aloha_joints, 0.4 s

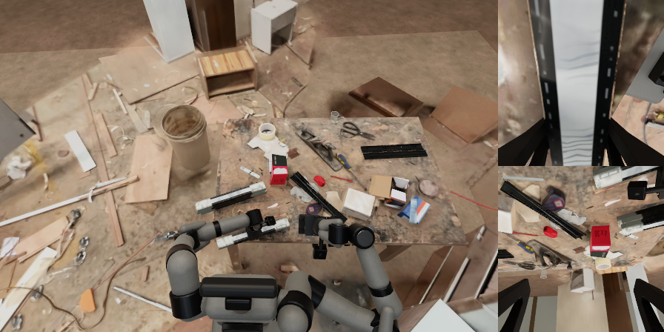R joints 49 79 110 -140 24 -66 -92, 274 -251 378, 54 2 -84, 1 100 3, 89. L joints -34 12 -69 -91 15 82 -20, 354 -20 21, -1 1 -100, -95 -32 1, 45. Camera -117 -41 1350, 55 3 -84, 2 -100 -2
[-0.601, 0.201, -1.206, -1.587, 0.264, 1.437, -0.356, 0.50, 0.852, 1.377, 1.922, -2.437, 0.414, -1.160, -1.608, 0.99]

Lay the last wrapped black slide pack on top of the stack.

[-0.844, 0.283, -1.207, -1.578, 0.299, 1.360, -0.563, 0.34, 0.852, 1.377, 1.922, -2.437, 0.414, -1.160, -1.608, 0.99]
